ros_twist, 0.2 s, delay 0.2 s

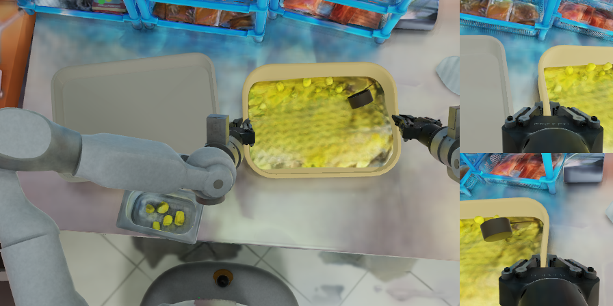R 530 -384 70, 50 30 -81, 22 -95 -22, 13. L 496 -31 71, 58 -21 -79, -5 -97 22, 13. Camera 154 -21 1353, 20 1 -98, 7 -100 0

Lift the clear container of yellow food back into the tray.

right_twist: {linear: {x: 0.001, y: 0.002, z: 0.000}, angular: {x: -0.01, y: 0.02, z: 0.01}}
right_gripper: {position: 0.028}
left_twist: {linear: {x: 0.000, y: -0.001, z: 0.003}, angular: {x: 0.00, y: 0.02, z: 0.02}}
left_gripper: {position: 0.028}
